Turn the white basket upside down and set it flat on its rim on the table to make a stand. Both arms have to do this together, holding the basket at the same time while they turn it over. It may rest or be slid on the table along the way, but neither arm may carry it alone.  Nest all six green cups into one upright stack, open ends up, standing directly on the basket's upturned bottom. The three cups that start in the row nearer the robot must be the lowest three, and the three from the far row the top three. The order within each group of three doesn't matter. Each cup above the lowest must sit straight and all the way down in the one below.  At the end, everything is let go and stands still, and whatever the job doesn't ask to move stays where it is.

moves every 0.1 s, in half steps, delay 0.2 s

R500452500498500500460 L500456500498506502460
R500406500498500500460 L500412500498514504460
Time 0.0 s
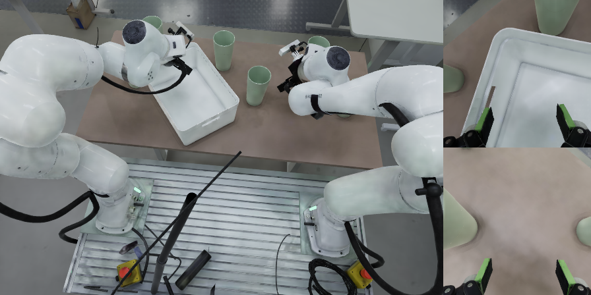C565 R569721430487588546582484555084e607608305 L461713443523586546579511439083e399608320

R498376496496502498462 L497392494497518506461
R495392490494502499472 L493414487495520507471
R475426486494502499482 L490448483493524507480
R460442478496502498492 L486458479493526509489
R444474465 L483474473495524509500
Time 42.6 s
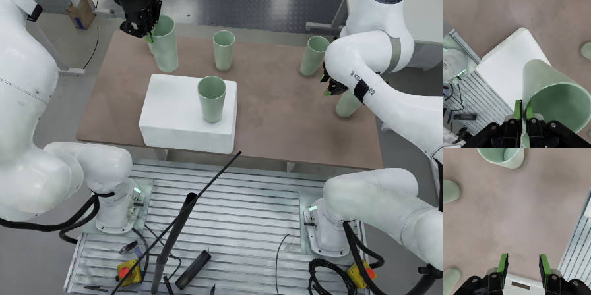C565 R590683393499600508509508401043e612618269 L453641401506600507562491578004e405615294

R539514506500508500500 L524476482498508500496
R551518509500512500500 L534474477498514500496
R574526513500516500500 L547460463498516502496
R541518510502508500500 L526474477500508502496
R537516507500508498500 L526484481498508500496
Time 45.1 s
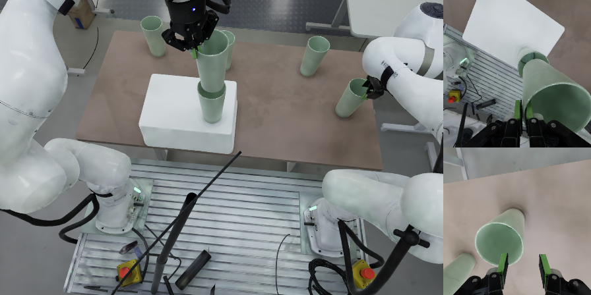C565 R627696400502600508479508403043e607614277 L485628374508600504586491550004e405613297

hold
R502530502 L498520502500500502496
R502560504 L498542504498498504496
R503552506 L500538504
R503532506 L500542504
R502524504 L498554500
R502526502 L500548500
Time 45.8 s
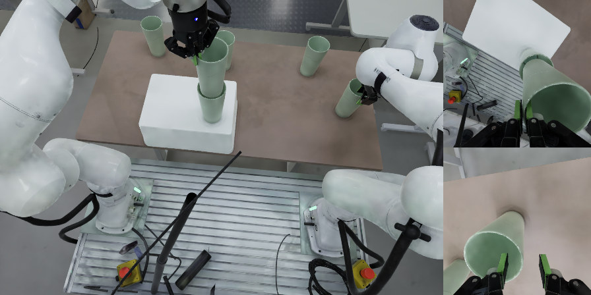C565 R627705401502600509479509403043e607613279 L485635375506600503586493551004e405614295

R502514502500500500460 L502548502
R504496500500500500460 L500552502
R502496498500500500462 L500550500
R502498498500500500472 L502548500
R502500498500500500482 L500548500
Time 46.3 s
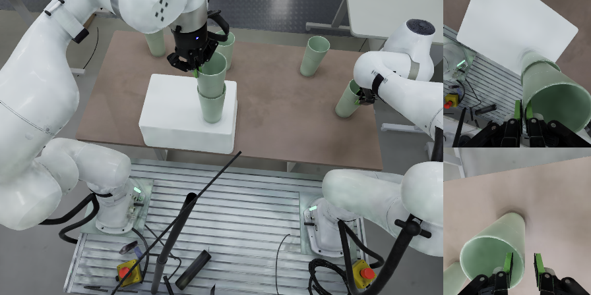C565 R627709401502600509479509403019e607612281 L485650375506600503586493551004e403616290

R502500498500500500492 L500556502
L502542502
R502470500 L500520500
R502440500 L500520500
R500446498 L502516500
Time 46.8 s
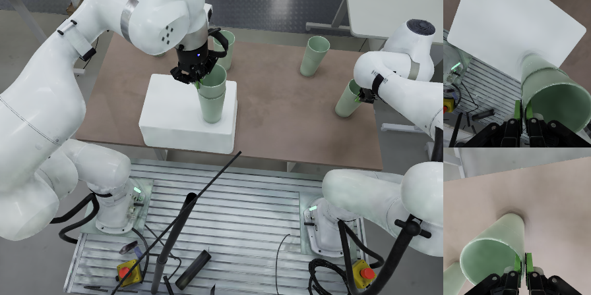C565 R627708401502600509479509403004e607613280 L485659375506600503586493551004e402618287

R481456494498496500497 L502508500
R467458493498492500497
R461436492500490500497 L500504500
R457440488500488500497 L500504500500500500538
R449456487500486502497 L500504500500500500538
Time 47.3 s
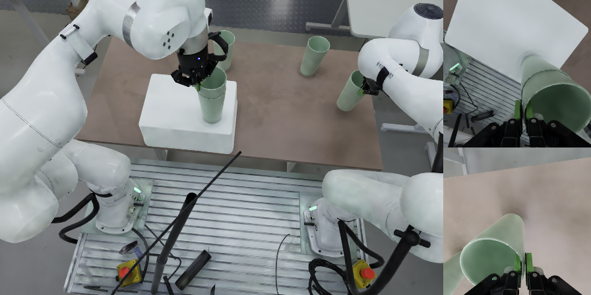C565 R623693400502600509484509402004e607614276 L485661375506600503586493551004e402618287

R439458488498486502497 L500502500500500500536
R463468491498490500497 L500500500502502500527
R465468491500490500497 L500488498502502500518
R455466492500488502497 L498476498500500500510
R438450486500484502497 L496468498
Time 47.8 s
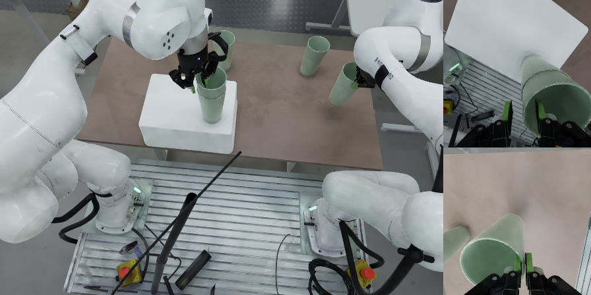C565 R612684398501600509495509401004e607616271 L485661375506600504586492551041e402618287

R461464490498490500497 L496478502
R451460489498488500497 L501464514
R428446485498480500497 L502442526500496500500
R416434482500480500497 L508450547500492500500
R438446484500484500497 L514484561500492502500
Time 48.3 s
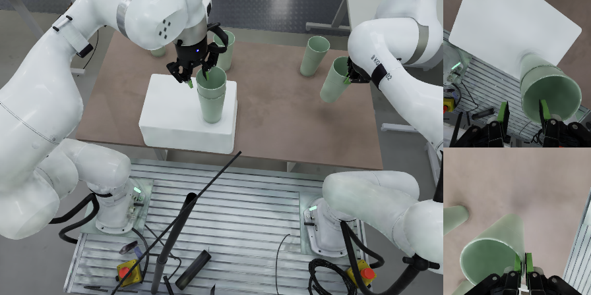C565 R597672395500600509509509401004e609617270 L485651377507600504585491552042e403617290

R451460489498486502497 L520510566500492502500
R463472493498490502497 L514502543
R461466494498490500497 L510498539500496502500
R453464490498486500497 L511504549500494502500
R436452486498484500497 L516510569500492500500
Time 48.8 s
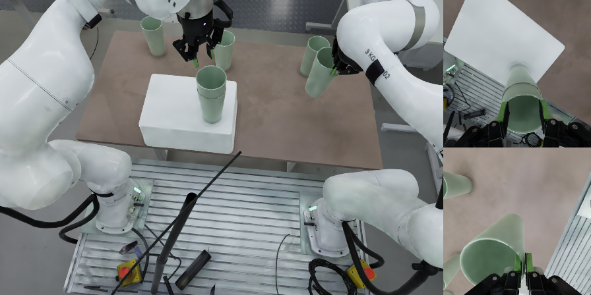C565 R585662392498600509521509403004e610617271 L488649390507600505582492557042e408612301

R461468492500490500497 L513508549
R465470493500492500497 L510510537502494502500
R455464490498488500497 L508518541502492502500
R438450486498484500497 L512530561500492500500
R461468492498490500497 L508522545
